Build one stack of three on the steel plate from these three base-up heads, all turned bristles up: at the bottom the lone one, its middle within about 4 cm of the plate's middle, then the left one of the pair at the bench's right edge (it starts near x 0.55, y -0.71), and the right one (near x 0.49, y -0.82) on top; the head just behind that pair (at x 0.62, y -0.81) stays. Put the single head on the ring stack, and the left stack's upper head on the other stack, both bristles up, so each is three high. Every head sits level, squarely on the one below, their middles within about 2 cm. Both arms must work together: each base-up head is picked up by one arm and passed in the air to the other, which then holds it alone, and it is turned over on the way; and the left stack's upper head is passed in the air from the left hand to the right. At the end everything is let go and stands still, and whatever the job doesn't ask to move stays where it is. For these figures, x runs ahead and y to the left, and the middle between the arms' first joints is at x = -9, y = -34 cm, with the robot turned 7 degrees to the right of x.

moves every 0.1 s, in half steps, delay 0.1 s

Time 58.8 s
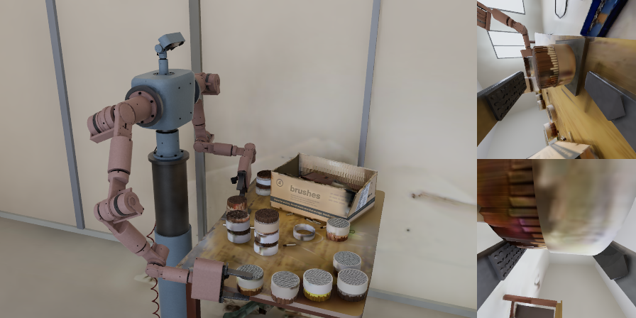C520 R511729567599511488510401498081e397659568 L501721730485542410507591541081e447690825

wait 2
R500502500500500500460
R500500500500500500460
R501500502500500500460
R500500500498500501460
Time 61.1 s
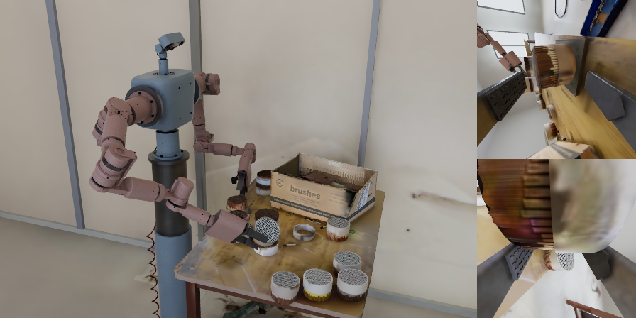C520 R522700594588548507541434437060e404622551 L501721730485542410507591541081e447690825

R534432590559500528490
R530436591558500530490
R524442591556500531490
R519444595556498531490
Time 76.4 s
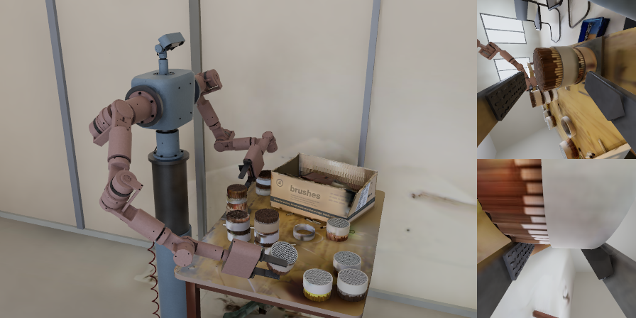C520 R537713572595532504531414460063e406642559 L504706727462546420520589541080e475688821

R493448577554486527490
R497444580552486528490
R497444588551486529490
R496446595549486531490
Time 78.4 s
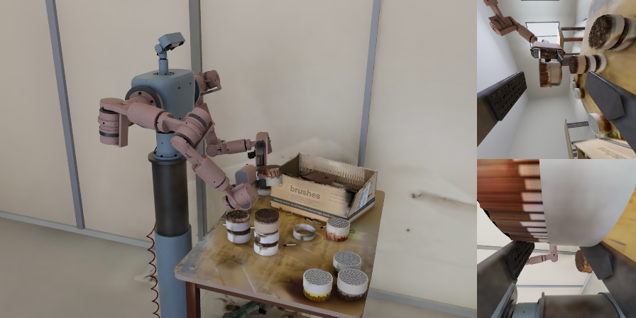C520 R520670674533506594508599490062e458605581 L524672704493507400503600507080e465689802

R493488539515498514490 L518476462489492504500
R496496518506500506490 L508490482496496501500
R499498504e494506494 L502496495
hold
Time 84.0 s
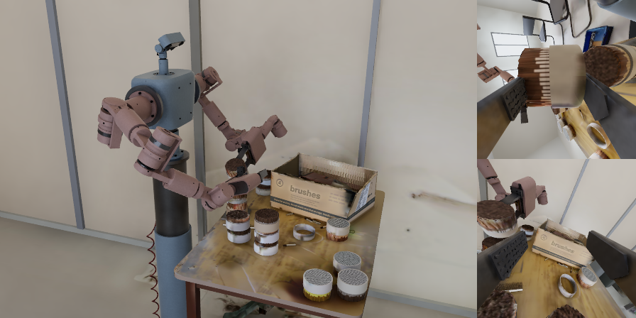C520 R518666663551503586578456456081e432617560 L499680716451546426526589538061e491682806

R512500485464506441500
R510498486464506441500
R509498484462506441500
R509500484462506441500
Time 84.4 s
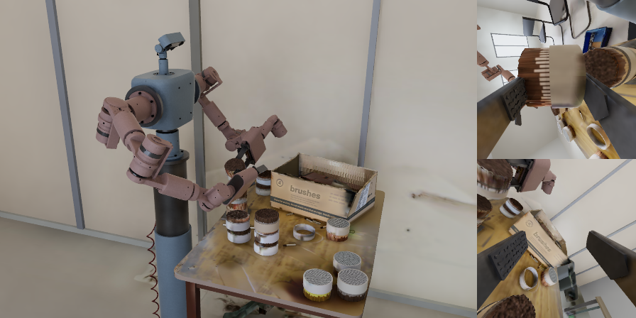C520 R520665660556502583545415472081e427622558 L498680716450546426526589538061e491682806

R509500484466506446500
R510498486470506451500
R507500489477506466500e477532500
R504502492486504478500e481524500
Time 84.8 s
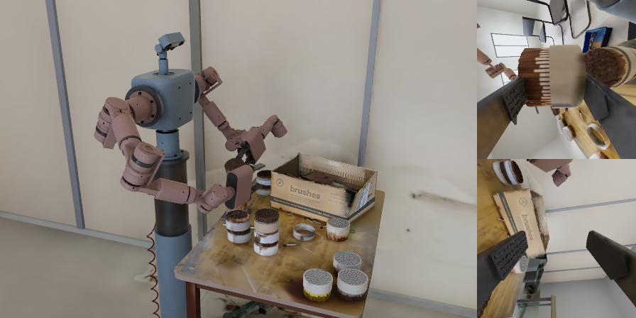C520 R522664657560500580507400495081e422628558 L498680716450546426526589538061e491682806

R501502496494502489500
hold
hold
hold
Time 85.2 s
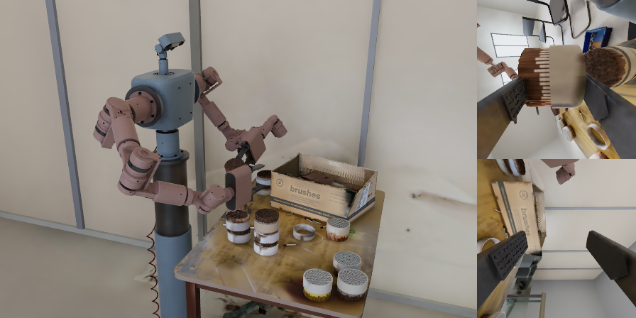C520 R523665656561499579500400499081e420630558 L498680716450546426526589538061e490682806

L497512497
L494524494
L492538490
L490546489
L492536494
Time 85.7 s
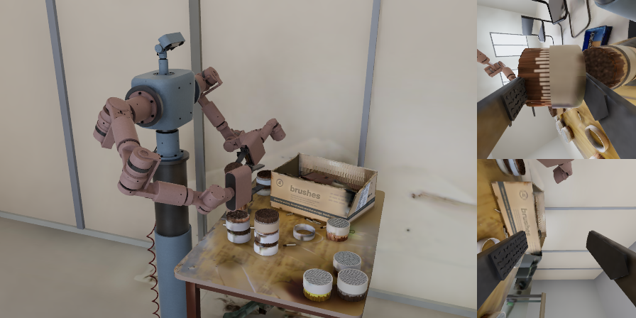C520 R523665656561499579500400499081e420630558 L498686715451546426526589538061e488683807

L497524499
L500512500
hold
hold
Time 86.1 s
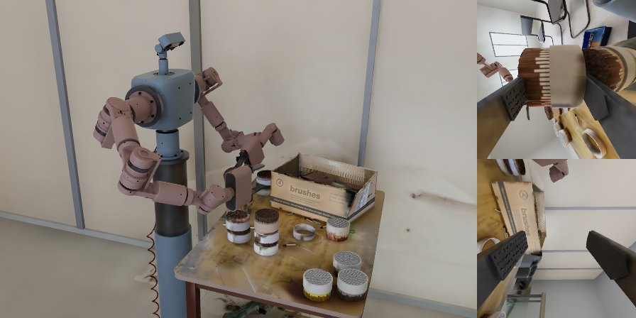C520 R523665656561499579500400499081e420630558 L497690714451546426525589538061e486684808

hold
L500500500500500500522
L500500500500500500522
L500500500500500500515
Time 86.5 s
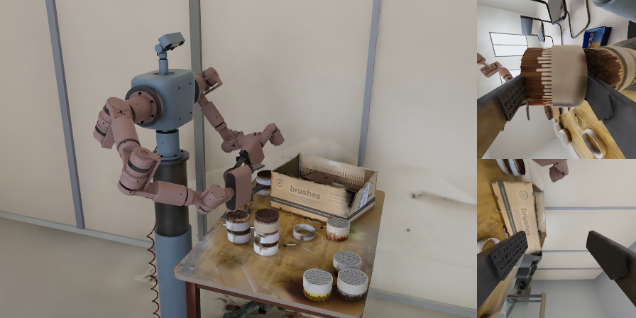C520 R523665656561499579500400499081e420630558 L497690714451546426525589538074e486684808

hold
hold
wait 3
L504502505
L506504511
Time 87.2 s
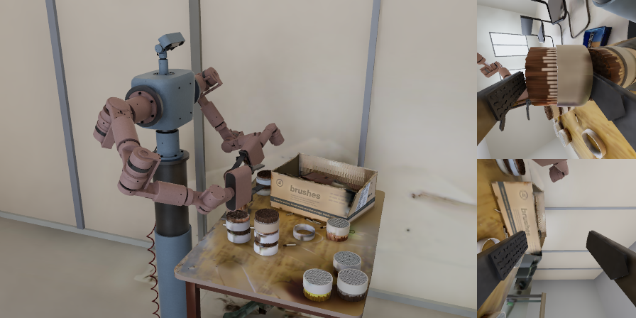C520 R523665656561499579500400499081e420630558 L497690714451546426525589538081e486684808

L510504516
L513506519
L516508522
L518508526
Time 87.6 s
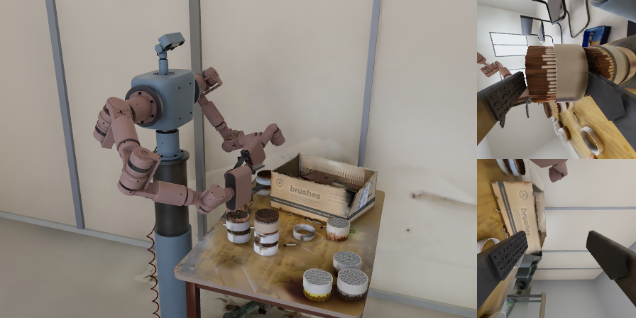C520 R523665656561499579500400499081e420630558 L499691717451546426525589538081e486684810

L522504532
L524502536
L525492536
L525484536
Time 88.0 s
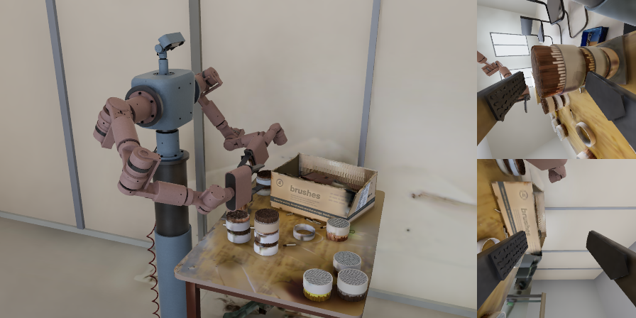C520 R523665656561499579500400499081e420630558 L503692724451546426525589538081e488683814

L516490520
L505498507
hold
hold
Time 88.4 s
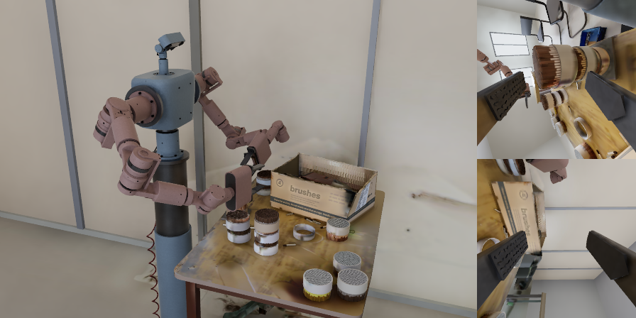C520 R523665656561499579500400499081e420630558 L506690728451546426525589538081e491682816

L510502509504502492475
L519506519506504487475
L541512537512508474492
L559518553517510464500
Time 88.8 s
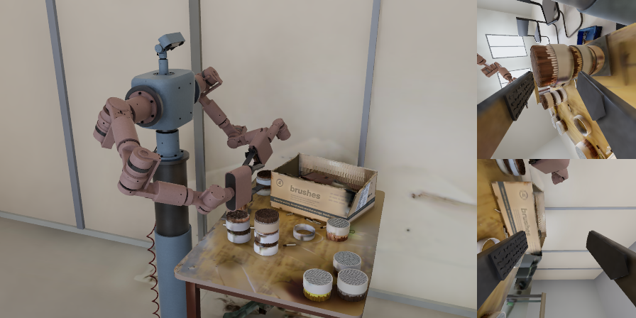C520 R523665656561499579500400499081e420630558 L509691730453551428532586540057e494681818

L578524570522510454500
L588528581527512446500
L594526585529514443500
L593526584527514444500e532470537
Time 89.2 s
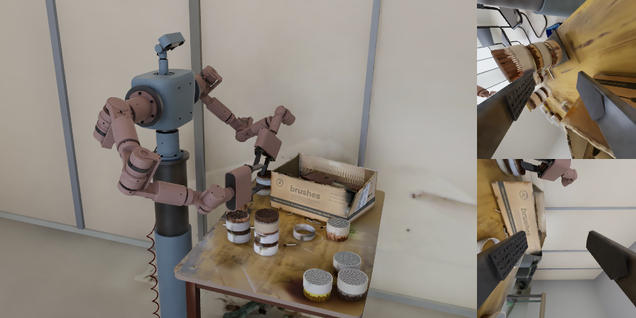C520 R523665656561499579500400499081e420630558 L525696745469576443563561547057e504674825

L582522575523512451500e517480534
L568518565521508458500
L548514545515506471500
L530510530509504484500
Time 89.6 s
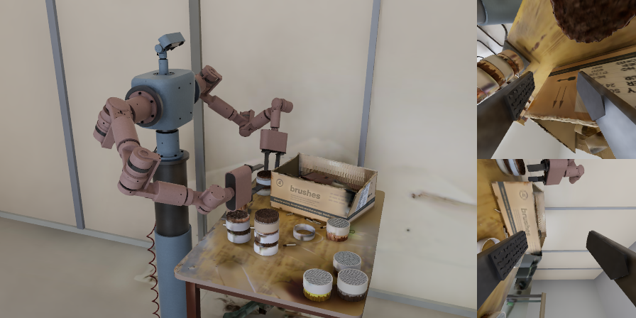C520 R523665656561499579500400499081e420630558 L540701759493591458583528548057e508670832

L514504514504502492500
L506500504
hold
hold
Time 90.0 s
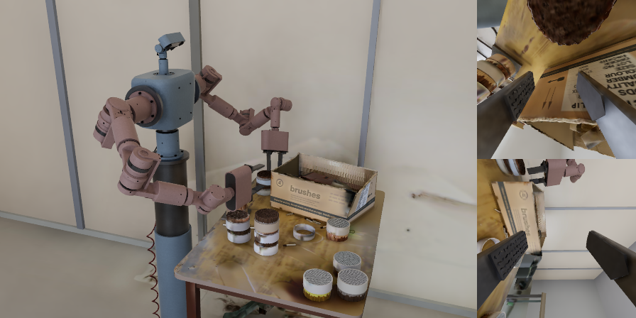C520 R523665656561499579500400499081e420630558 L543702762498592461585522547057e508669835

hold
L498518501
L498534501
L498558505
L496572508501498502500
L490562514
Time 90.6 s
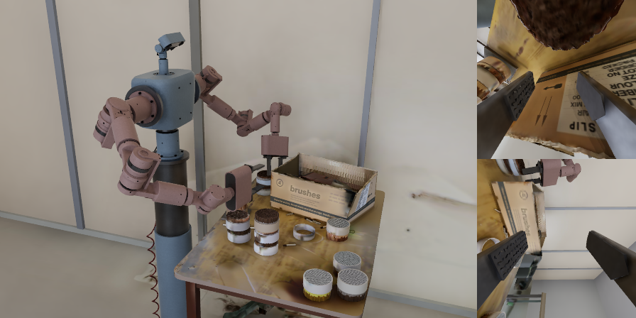C520 R523665656561499579500400499081e420630558 L543710762498592461585522547057e504672837

L488544515
L487522522504502501500
L483508529509506501500
L489502529503506501500
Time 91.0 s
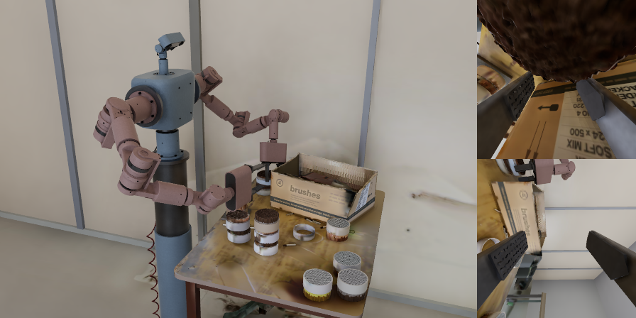C520 R523665656561499579500400499081e420630558 L541718766497593462585522547057e499674841

L492500526495504504500
L495502521491498503500
L498502513491496503500
L498484507e494502500
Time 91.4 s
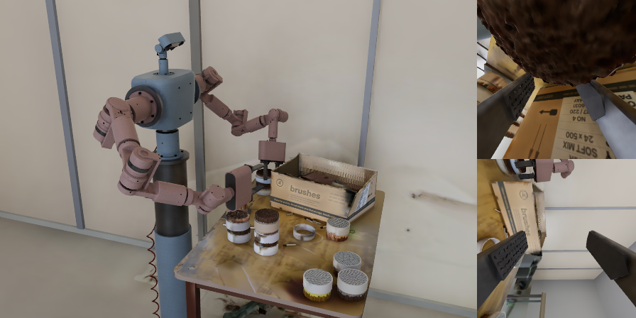C520 R523665656561499579500400499081e420630558 L539718770495591460586525545057e497673845

L500466500
L504438505496496501500
L503418514491494505500
L500424549480486516500
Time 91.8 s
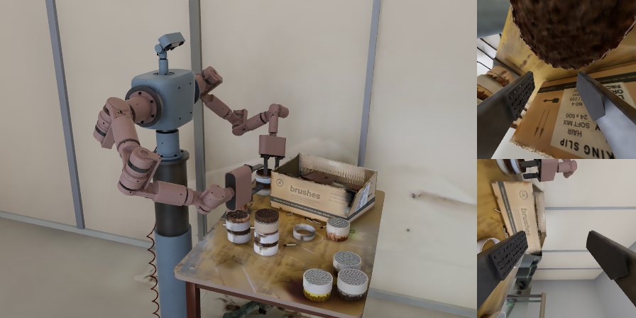C520 R523665656561499579500400499081e420630558 L539709772494590457584528546057e498672846

L497434580471478525500
L491440599466470531500
L490440603463468534500
L487466594460464537500e431500550
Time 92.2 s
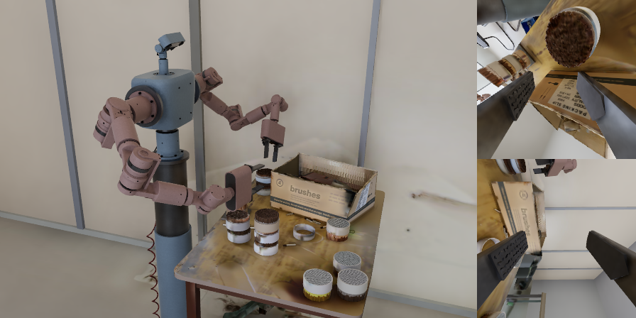C520 R523665656561499579500400499081e420630558 L539694788488576436568553550057e492669857

L483490583457460539500e417514534
L475526560454458538500
L474552541453456536500
L470578523454456538500
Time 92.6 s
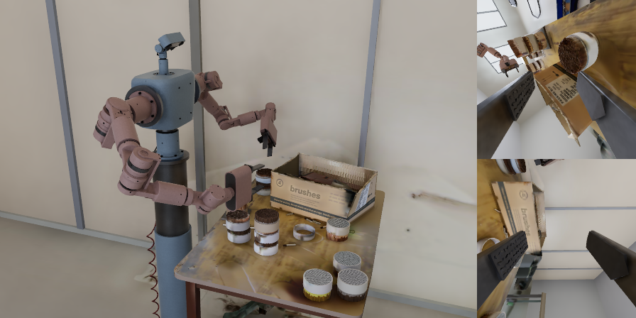C520 R523665656561499579500400499081e420630558 L535694803493548413536583543057e476671864

L470592511455456535500
L473590503462460530500
L478580497469468526500
L483556495478478516500e478522461
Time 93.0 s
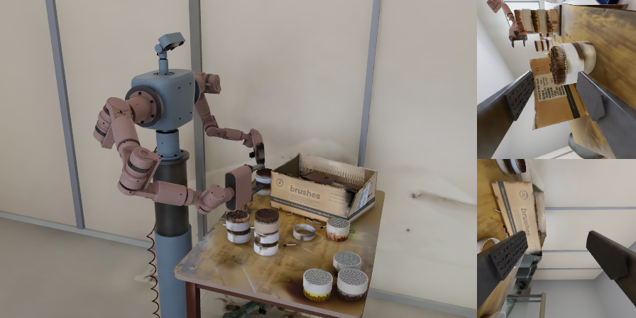C520 R523665656561499579500400499081e420630558 L530711805513521403505598521057e459678858

L490536497485486512500e489516470
L497516497491492505500
L499504498
hold
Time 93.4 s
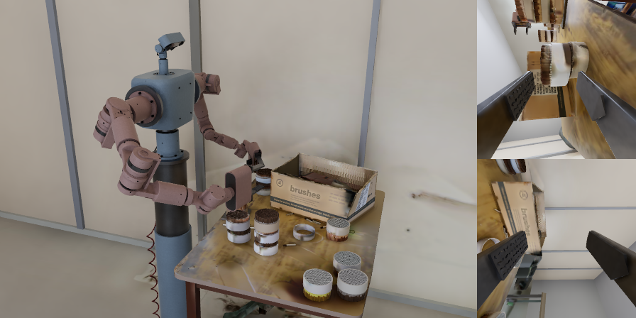C520 R523665656561499579500400499081e420630558 L529718805521513403497599512057e456681853

hold
hold
L503502484500500500520
L504504469500500500520
L507506449500500500506
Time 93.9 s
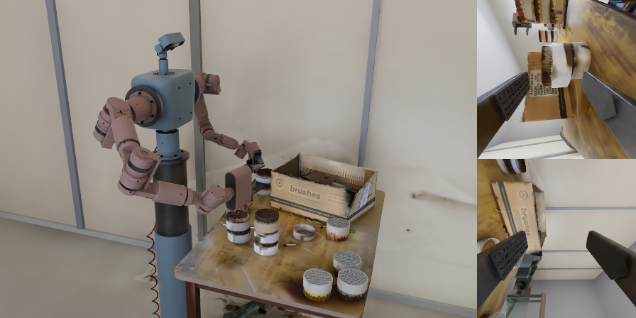C520 R523665656561499579500400499081e420630558 L529718803521512403498599512073e456682851

L511506435
L510504444
L509500459
L505500477
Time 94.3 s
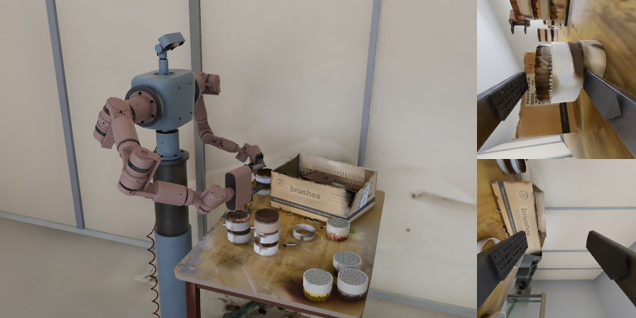C520 R523665656561499579500400499081e420630558 L531719792522512403498599512076e454684845

L502500493
hold
hold
hold
L500500500500500500460
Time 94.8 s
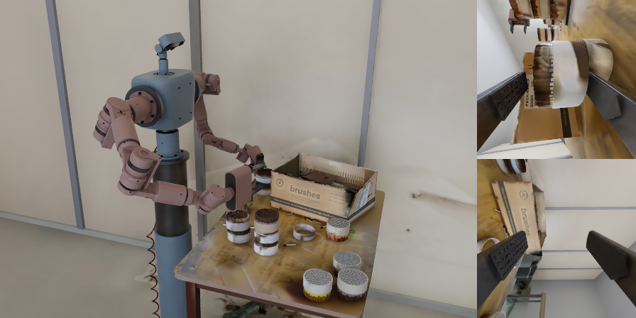C520 R523665656561499579500400499081e420630558 L532718790522512403498599512076e454685844

L500500500500502500460
L500500500500500500460
L499500498500500500460
L500500500500500500460
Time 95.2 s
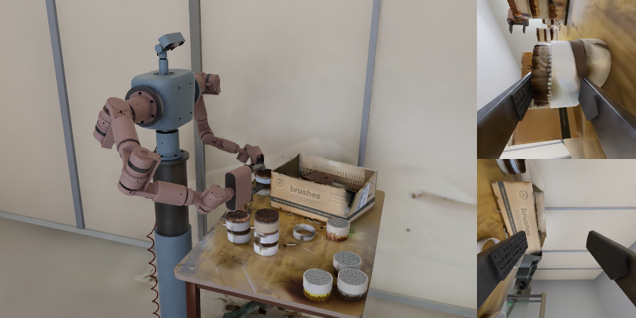C520 R523665656561499579500400499081e420630558 L532719790521513403498599513048e455685844

L500500500500500500460
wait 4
L501482502
L499466504
L496444495
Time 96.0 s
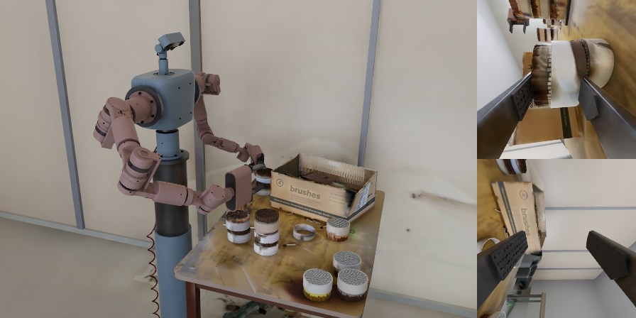C520 R523665656561499579500400499081e420630558 L532717790521513403497599513048e454685844

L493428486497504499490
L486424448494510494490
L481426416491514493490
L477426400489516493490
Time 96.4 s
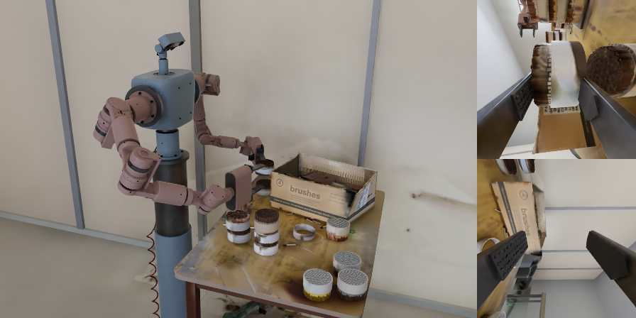C520 R523665656561499579500400499081e420630558 L530702783517510402499599510048e451685841

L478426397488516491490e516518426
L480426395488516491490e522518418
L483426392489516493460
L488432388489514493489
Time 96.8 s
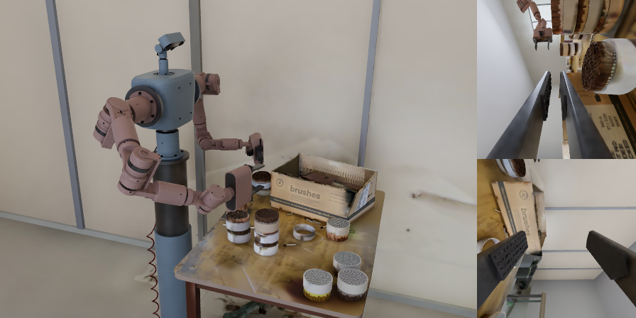C520 R523665656561499579500400499081e420630558 L526686762506501400505600501005e454689827

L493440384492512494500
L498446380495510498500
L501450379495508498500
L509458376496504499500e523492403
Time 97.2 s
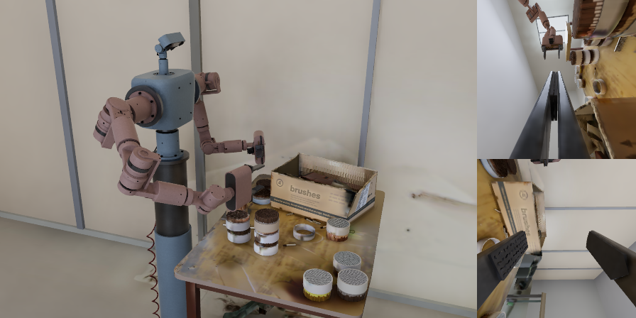C520 R523665656561499579500400499081e420630558 L524675737497496400507600496000e458690812

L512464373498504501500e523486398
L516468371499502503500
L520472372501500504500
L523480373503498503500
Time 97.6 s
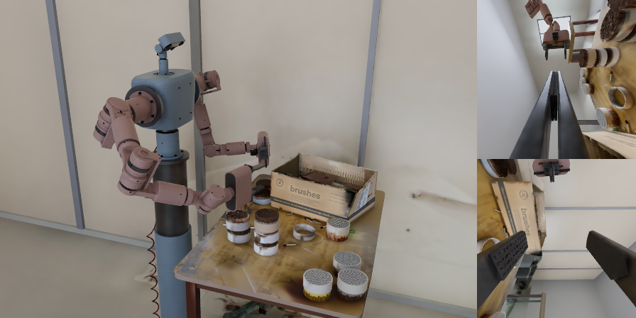C520 R523665656561499579500400499081e420630558 L527668711495496400505600495000e463687794

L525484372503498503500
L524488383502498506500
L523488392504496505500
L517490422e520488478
